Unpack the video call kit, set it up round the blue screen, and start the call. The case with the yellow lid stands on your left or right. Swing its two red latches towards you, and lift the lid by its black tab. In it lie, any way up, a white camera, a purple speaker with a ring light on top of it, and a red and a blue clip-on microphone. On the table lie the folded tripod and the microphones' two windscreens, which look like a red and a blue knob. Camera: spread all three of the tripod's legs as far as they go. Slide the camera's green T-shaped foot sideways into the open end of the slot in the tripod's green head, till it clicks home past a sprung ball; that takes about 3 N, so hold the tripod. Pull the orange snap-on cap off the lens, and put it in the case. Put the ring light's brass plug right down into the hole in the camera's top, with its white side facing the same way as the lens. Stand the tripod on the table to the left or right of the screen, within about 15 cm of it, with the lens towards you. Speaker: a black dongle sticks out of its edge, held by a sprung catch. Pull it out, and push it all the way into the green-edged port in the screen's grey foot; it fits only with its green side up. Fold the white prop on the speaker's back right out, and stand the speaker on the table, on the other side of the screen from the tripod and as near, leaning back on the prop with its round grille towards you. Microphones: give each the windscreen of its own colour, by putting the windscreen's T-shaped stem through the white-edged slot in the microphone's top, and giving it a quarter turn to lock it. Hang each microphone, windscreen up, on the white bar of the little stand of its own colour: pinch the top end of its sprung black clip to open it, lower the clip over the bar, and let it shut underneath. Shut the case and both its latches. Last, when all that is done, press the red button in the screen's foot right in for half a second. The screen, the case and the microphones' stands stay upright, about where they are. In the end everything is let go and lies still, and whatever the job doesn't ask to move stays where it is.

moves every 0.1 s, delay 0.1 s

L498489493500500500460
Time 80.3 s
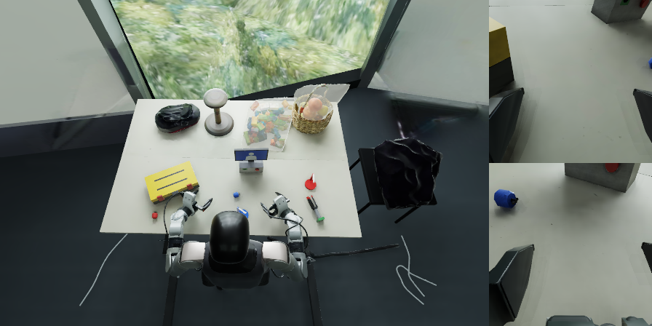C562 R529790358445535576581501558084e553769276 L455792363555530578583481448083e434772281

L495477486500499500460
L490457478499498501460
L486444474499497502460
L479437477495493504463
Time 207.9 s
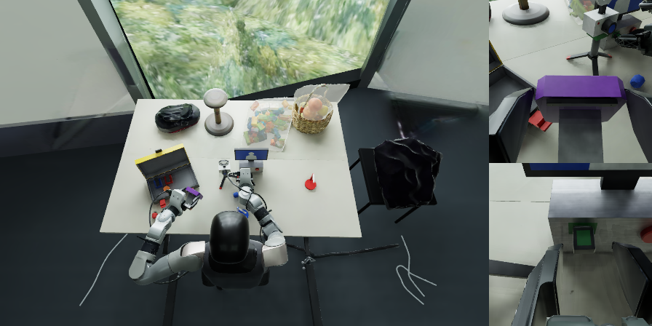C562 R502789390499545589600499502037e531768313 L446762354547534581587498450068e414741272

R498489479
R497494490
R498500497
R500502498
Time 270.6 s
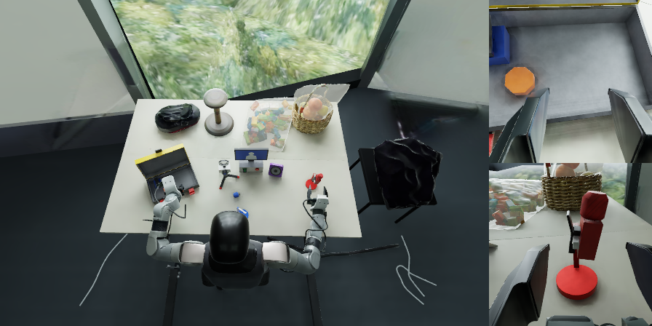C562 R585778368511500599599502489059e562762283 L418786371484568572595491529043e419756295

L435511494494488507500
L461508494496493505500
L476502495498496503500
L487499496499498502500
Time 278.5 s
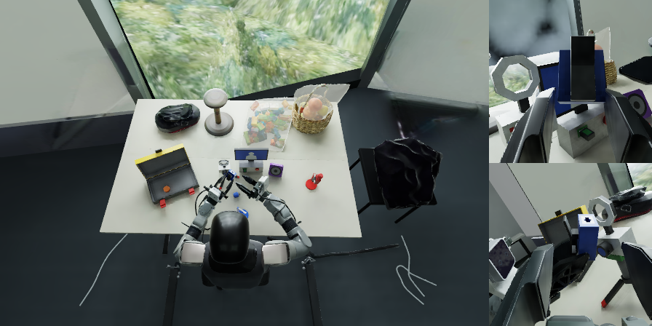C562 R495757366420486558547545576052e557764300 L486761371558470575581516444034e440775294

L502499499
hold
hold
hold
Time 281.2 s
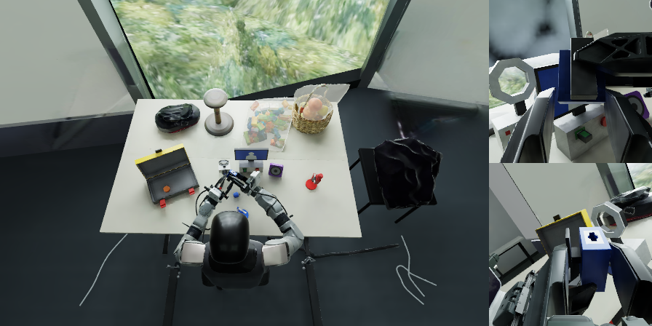C562 R487756372421486559547546575029e551765306 L487761371559469575581516443034e441775294

hold
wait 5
L499501501500500500514
L499501501500500500512
L499501501500500500509
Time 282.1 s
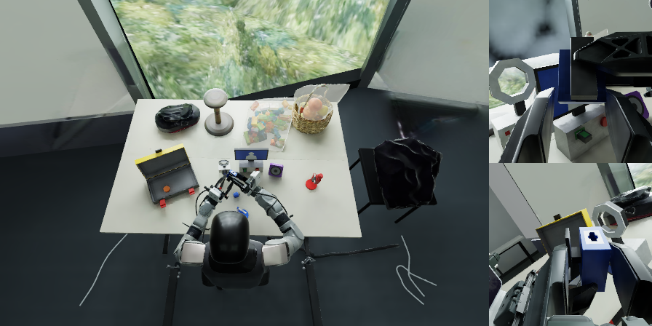C562 R486756371419486557546546576029e551765306 L487761371559470575581516443039e441775294

R504501505 L500496499
R504501505 L500496499
R503501504 L500497499
R502500503
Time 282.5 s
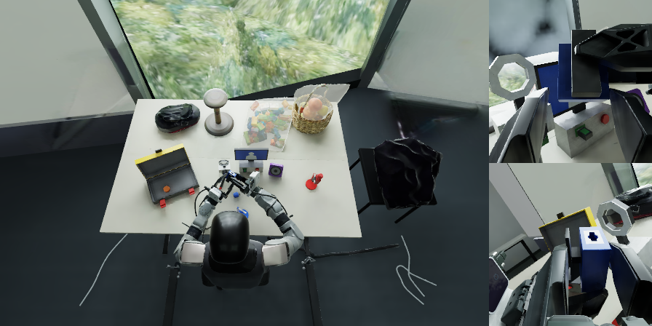C562 R486756371419486557546546576029e551765306 L487761371559470575581516443044e441775294

R501500502
L496502494
L491505489
L485508480
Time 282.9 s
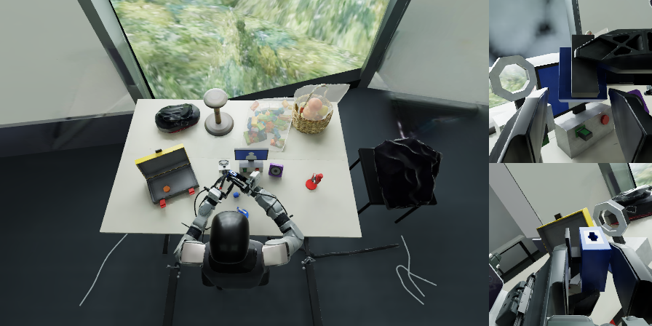C562 R486756372420486558547546575029e551765306 L486762370559469575581516443044e440775293

L482508476
R514494496500505491490 L489511483496504504500
R528489492499510482490 L497514492491508508500
R547487481498514471490 L502525497482515515500
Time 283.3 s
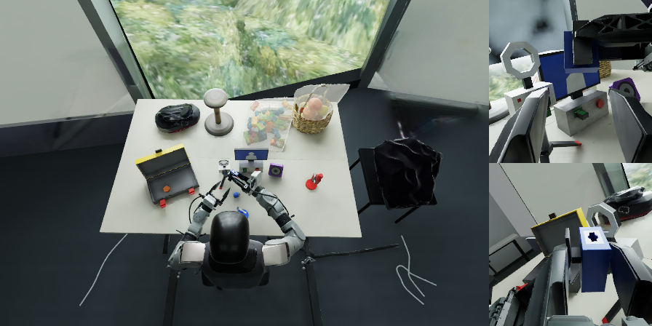C562 R490756372422491562553543573029e554762305 L481766364562473574578518441044e436773288

R560488475496517465490 L504535497476519519500
R568496472496517466490 L505540497472521522500
R567501471497514471490 L505543496471521522500
R568511475499511479490 L504544495470521522500
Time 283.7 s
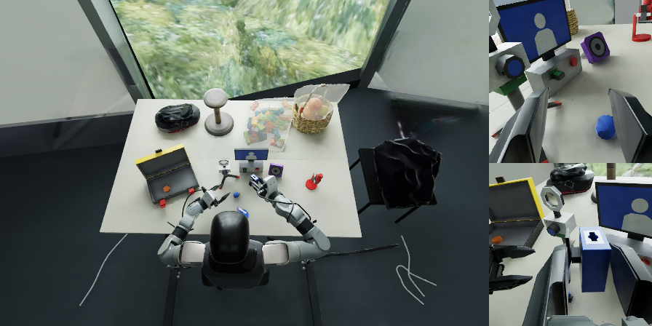C562 R514755364440525576580518557029e571746294 L483776363580509559557519420044e427767293

R567511479502508484490e506467444 L502545495470520522500
R555507487506505490490e499488456 L498539495475515519500
R545503495508502492490 L496533495480511516500
R526500500507500495490 L494521496488505509500
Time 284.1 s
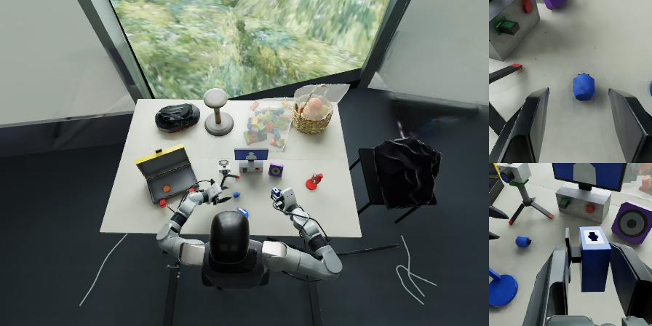C562 R535762354453537580588506548029e574735275 L485788362585543531533504406044e426761305

R515503500502501496490 L494511500494501505500
R505501500 L495505501498499502500
R504502500 L496502502
R503503500 L497501503
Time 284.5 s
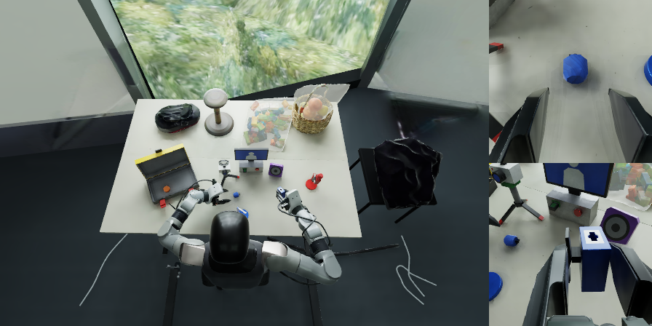C562 R540761354454534582588501548029e573736272 L484792360583550524529499404044e427760308

R503504499 L497500503
R503504499 L497500503
R502502500 L498499502
L498499502
